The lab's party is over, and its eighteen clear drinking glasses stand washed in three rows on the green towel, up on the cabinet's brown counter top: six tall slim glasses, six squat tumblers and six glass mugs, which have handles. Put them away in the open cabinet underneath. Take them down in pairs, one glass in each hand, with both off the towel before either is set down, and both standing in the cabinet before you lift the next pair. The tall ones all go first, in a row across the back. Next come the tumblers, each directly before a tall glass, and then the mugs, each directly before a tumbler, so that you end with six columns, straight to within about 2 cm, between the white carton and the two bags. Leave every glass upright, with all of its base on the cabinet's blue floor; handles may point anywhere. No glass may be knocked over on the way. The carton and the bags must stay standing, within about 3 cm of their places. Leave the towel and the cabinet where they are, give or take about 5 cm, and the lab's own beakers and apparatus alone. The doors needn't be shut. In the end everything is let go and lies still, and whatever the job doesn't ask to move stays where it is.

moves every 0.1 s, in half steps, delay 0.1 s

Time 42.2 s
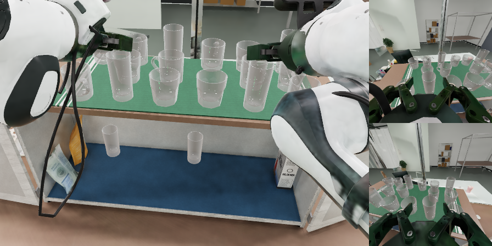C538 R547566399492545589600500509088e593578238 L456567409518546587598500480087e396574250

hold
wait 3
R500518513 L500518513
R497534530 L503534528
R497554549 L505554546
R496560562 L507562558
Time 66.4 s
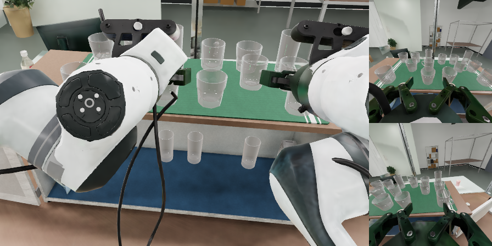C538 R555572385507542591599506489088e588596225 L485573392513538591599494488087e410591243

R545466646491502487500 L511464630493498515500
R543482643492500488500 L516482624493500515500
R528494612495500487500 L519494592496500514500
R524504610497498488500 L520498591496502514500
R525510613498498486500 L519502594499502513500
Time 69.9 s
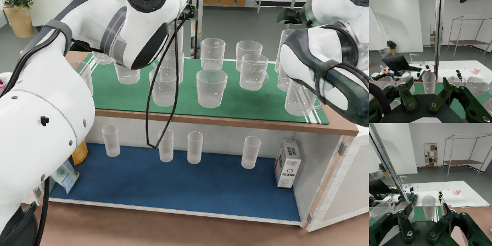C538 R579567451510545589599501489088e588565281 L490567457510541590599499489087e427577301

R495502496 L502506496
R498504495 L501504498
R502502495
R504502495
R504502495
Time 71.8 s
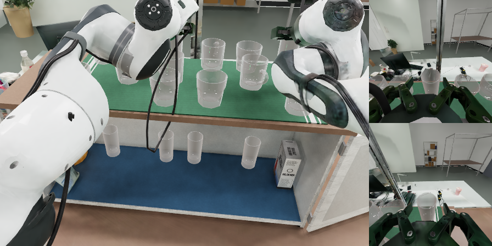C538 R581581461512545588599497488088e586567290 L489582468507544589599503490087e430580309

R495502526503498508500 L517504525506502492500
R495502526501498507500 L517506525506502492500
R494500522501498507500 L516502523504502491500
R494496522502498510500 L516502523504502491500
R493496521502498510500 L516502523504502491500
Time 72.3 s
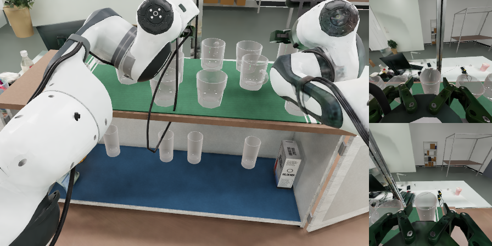C538 R581584464513545588599496488088e585568292 L489584471507544590599504490087e430582311

R493494521502498510500 L515502520504502491500
R492492518502498510500 L516500518504502491500
R491486516502498510500 L516496514504502491500
R490484513501498507500 L517492512505502489500
R491484511501498507500 L516492509505502489500
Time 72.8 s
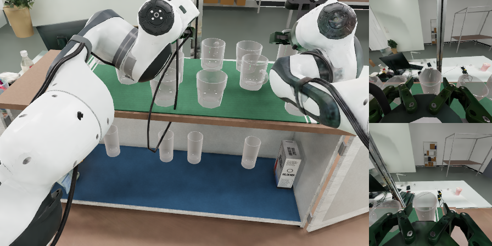C538 R581585465513545588599496488088e585568294 L489585472507544589599504490087e431582312

R491486511501498507500 L515492511504502491500
R493488510501498507500 L511496509503502493500
R497492507499498506500 L507498508
R498496504 L505498504
hold
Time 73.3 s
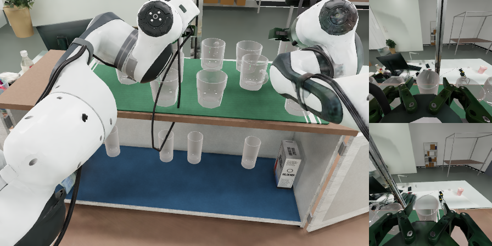C538 R581583466511545589599499488088e587567295 L491585473509542590599500490087e431584313

R498502499
R497504497
R499504497
R499504497
hold
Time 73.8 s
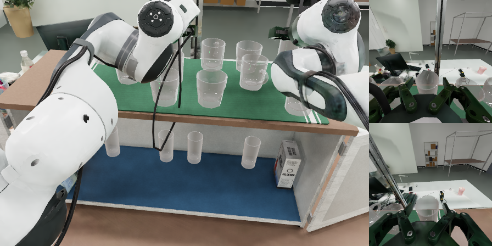C538 R580583467509545589599501489088e588566295 L492584474510542590599500489087e431584314

hold
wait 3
R503502499501502498460 L498500499500500500460
R503502499501502498460 L498500499500500500460
R503502499501502498460 L498500499500500500460
R503502499501502498460 L498500499500500500460
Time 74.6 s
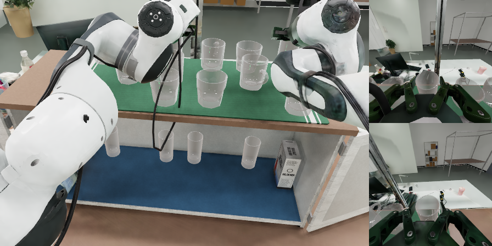C538 R580583467509545589599501489072e588566295 L492584474510542590599500489071e431584314

R503502499501502498460 L498500499500500500460
R503502497501502498460 L498500499500500500460
R503502497500502500460 L498500499500500500460
R503502497
R505502498
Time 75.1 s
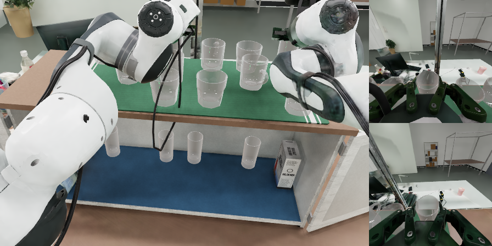C538 R580583466510545589599500489060e587567295 L492584474510542590599500489061e431584314

R504502500
R503502499
R503478499 L497476497
R503454499 L497450497
R502412496 L498408495
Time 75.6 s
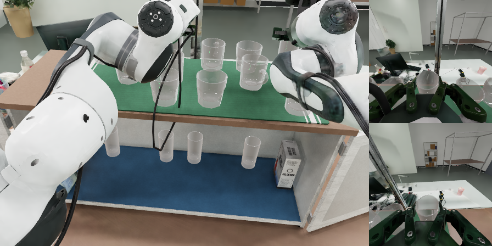C538 R580583466511545589599500488060e587567295 L491584474510542590599500489061e431583314

R493372497 L502374492
R482344481 L505352476
R476334465503494499490 L505342460
R472362445501494498490 L503372440
R472394432501494498490 L503402427
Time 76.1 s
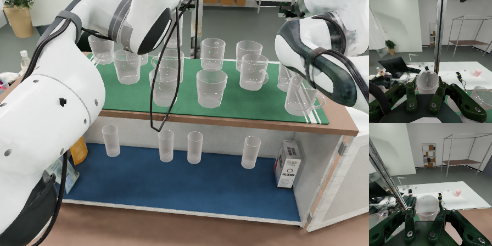C538 R580564463512545588599501486060e588566293 L491563470511542590599498488061e427579315

R472422426501494498490 L501430417500496504490
R475448420 L498458409499496506490
R477470415 L492476406499494506490
R481486412 L484490405500494504490
R489498438 L480500434500492504490
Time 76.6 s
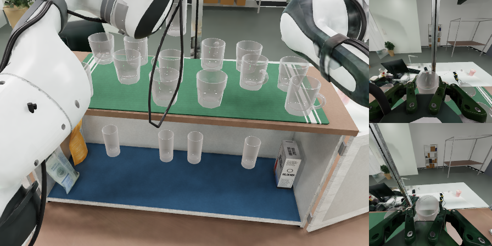C538 R574551448510545589599502488060e589565282 L494550454513542590599499486061e425575306

R490504436 L479504431499492502490
R489510433 L480506429499492502490
R485512423 L479504416502492501490
R487512437 L481502430502490501490
R484514433 L483502426502490501490
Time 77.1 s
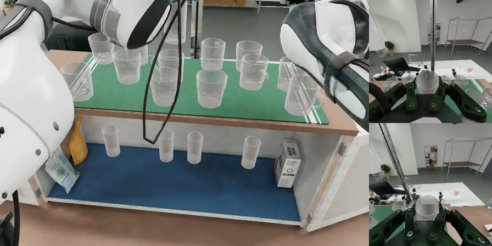C538 R570549434511544589599500488060e587567269 L494551440513543589599499486061e423573293

R483516431 L483502422504488502490
R481518421 L481502412505488502490
R484518438 L478500428505488502490
R484518433 L478500422507486503490
R482520433 L476500419506486505490
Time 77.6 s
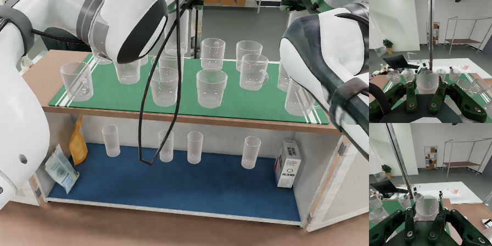C538 R566549420511543589599500488060e586572257 L494552426515544588599498484061e420573280

R479522425 L475500410506486505490
R484522440 L477496426506486505490
R481526436 L477500421507486503490
R480530434 L475506420507484503490
R477532426 L475512411507484503490
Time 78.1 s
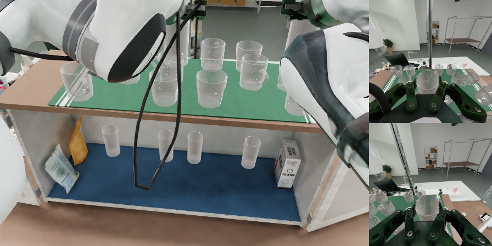C538 R563549406511543590599500488060e586577247 L495552412515545588599498484061e417575269

R482530443 L474508427507484503490
R480540443 L474518427509486504490
R477550444 L472530428509486504490
R475560438 L470542422507486503490
R480552453 L469532438508486502490
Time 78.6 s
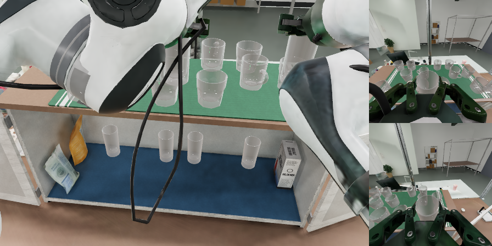C538 R558552392511543590599501488060e587584237 L495557398514545588599499485061e414579259

R482562457 L469542446508486502490
R482574463 L468554455508486502490
R480588462 L470570455508486502490
R481578474 L474554466508488502490
R480588482 L479560473511490501490
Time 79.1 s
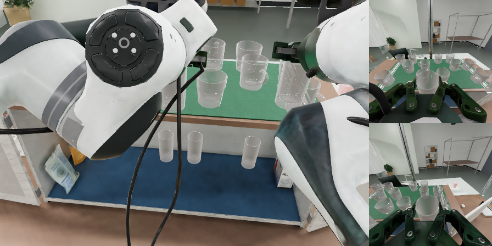C538 R555561382510544589599502488060e588592228 L493568388512546588599500487061e411585249

R480596491 L483566484512492499490
R477606496 L485582489510492498490
R479586502 L486566492510492498490
R481586507 L485566495510492498490
R482590510 L486568496510494498490
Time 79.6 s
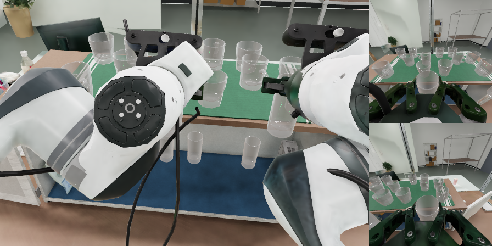C538 R552575378511545589599501487060e589599223 L492582385510546588599501489061e410590243

R479602512 L487580499510494498490
R483586512 L488562497510494498490
R483588512 L486564498510494498490
R482590511 L486568498510494498490
R480600511 L487578499510494498490
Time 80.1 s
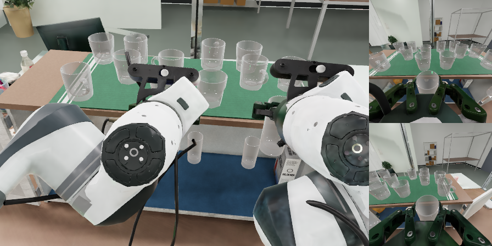C538 R550589378511545589599502487060e590603220 L491597386510545589599501489061e410594240

R482584510 L488562497510494498490
R483586508 L487564499510494498490
R483588508 L487566499510494498490
R481600507 L487578499510496498490
R484582506 L489560499510496498490
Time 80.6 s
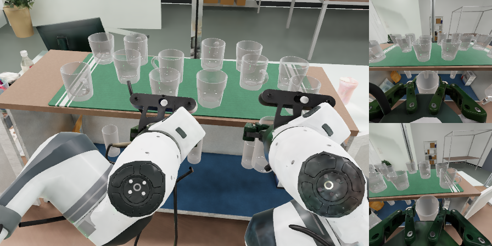C538 R548604379511545588599502487060e589607218 L491612386509546588599500489061e410598238

R484584506 L487562499510496498490
R484588506 L487566499510494498490
R480600504 L489576499510494498490
R485582504 L489560499512496499490
R486584502 L488560503512496499490
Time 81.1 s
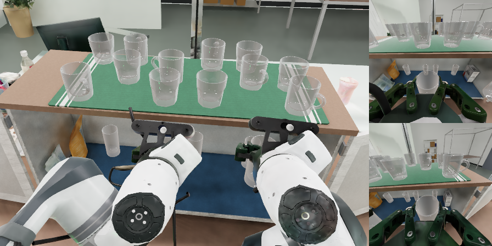C538 R546619380511545588599502486060e589610218 L490627386509546588599500489061e411602237

R484588501 L489564506512496499490
R481598502 L488576508512494499490
R484582501 L490558508512494499490
R484584506 L487558518512494499490e523548497
R482588510 L486560526512494499490
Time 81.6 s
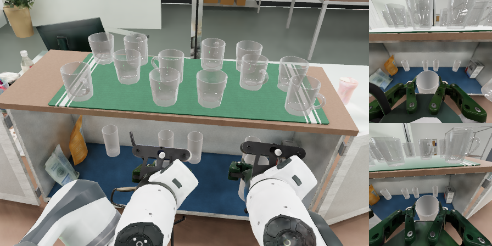C538 R544633380511545589599502486060e587613217 L489642385509546588599500490061e413606236

R481600513500496496490 L485574533509494500490
R485582513 L487558529509496500490
R485584524 L483556538509496500490
R483584532 L481556546510496498490
R480594539 L477564555510494498490
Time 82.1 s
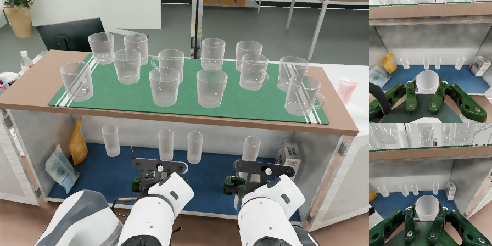C538 R543645381512545589599501486060e585615218 L487654389508546589600500490061e417609238

R479582532 L481552546509494500490
R474580543496496498490 L477546555509494500490
R468578551494494499490 L477538564507494499490
R465584561494494499490 L475542574508494497490
R466574550493494501490 L481534562507496499490
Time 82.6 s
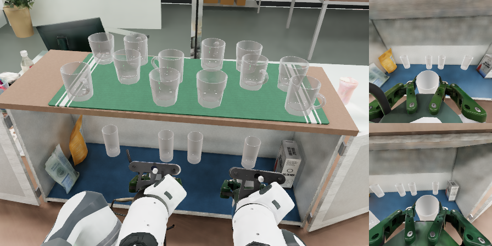C538 R544656388514542590599500485060e577618223 L483664397506545589600501493061e424611243

R467568558490494502490 L483530567505496498490
R465562563489492504490 L485526572
R464562574489492504490 L482526582503496499490
R465556557489490504490 L490524566
R465550563488490503490 L490524570
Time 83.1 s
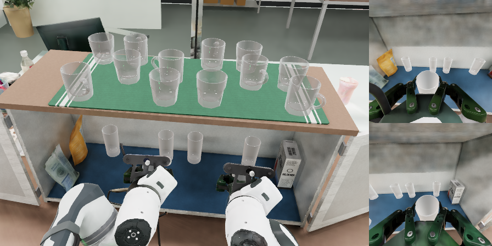C538 R544665402515540590599499484060e566620237 L475669412503541591600500496061e433612254

R463542567488490503490 L492522571498498499490
R463540576488490503490 L486522579
R462534560489490504490 L492520565
R464532565489490504490 L491520568496500500490
R462530568489488504490 L492522571
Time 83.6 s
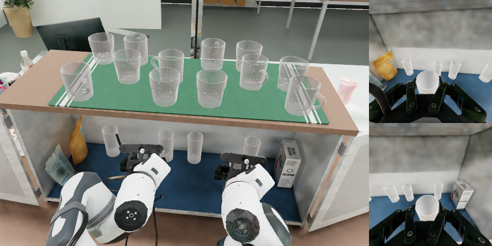C538 R544669416516541590599499483060e558618252 L470671426501540592600500500061e440613267

R461530577489488504490 L488524578496500500490
R461524561491488505490 L496522562
R458520567491490505490 L495522568
R457518570491490505490 L496522571497502503490
R455520579492488503490 L492524580495500502490
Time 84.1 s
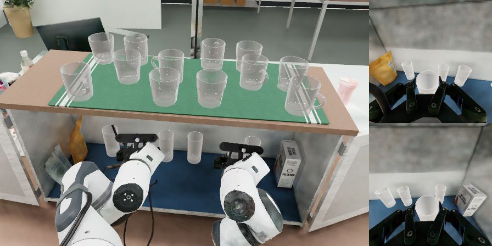C538 R545673430516542589599499483060e553617267 L464673439498540592600499502061e445612280

R456514563494488504490 L497522565
R459512571494488504490 L496520571
R457510575494488504490 L495520573
R456510577494488504490 L495522574497502503490
R455506570496488505490 L498520567e501498575
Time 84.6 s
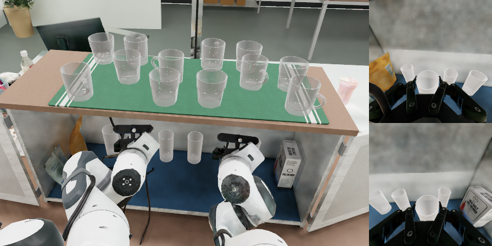C538 R545677443516543589599499483060e551618281 L459675453496540591600500505061e447612293

R455500561497488503490 L504518559
R453496551497488503490 L508516550
R452494542498488504490 L510516540498504499490
R454494534498490504490 L511516534
R455494530499490502490 L511516529
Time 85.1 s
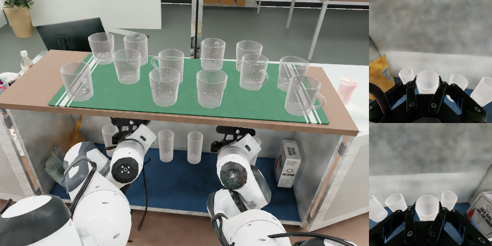C538 R545679454515544588599499484060e551619292 L455677463495541591600500506061e447613304

R459492527499490502490 L513514526
R460494526500490500490 L513514526497504501490
R462494526500490500490 L513514524
R462494526500490500490 L513514524
R461492524500492500490 L513512519
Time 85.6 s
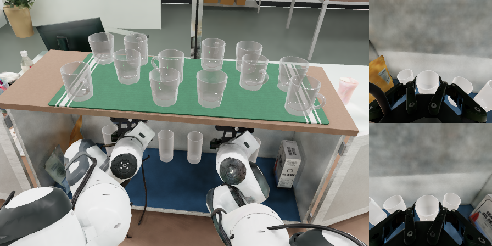C538 R544679457514545588599500484060e552620296 L454677466494541591600499506061e447613308

R461490517500492500490 L515512516
R461488513500492500490 L517510510
R463488509499492502490 L518510508
R464488508499492502490 L517510506
R464488508499492502490 L517510506
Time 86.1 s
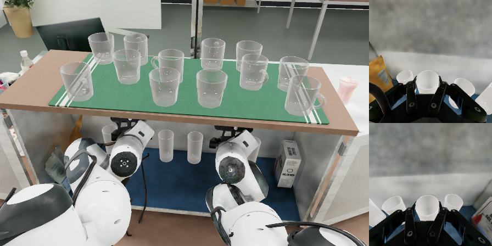C538 R544680459514544589599499485060e552621297 L453678468494541591600499507061e446613310

R469490506497492501490 L515508505
R479492503 L509506504
R491496500 L505504502
R496498498
R498498495
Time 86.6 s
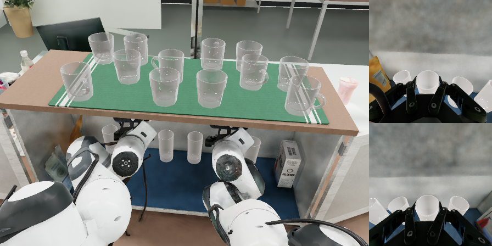C538 R539679461511544589599499488060e552620299 L456679469496542591600501504061e446613311

R498498495
R500498496
R502500495
R506500496
R506502496
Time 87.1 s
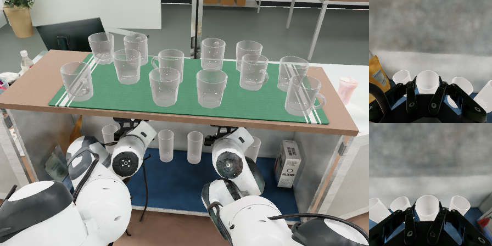C538 R538678460510546588599500489060e553618299 L456679469496542591600500504061e446613311

R508500497
R505500498
R503498497
hold
hold
